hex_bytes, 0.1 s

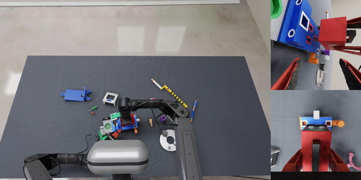R -32 1092 343, 0 100 0, 18 0 -98, 52. L -79 1111 261, 60 37 71, 34 -92 18, 62. Camera 1208, 2 89 45, 100 -2 0

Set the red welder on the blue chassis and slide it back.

801801812800800800E28800800800800800800598
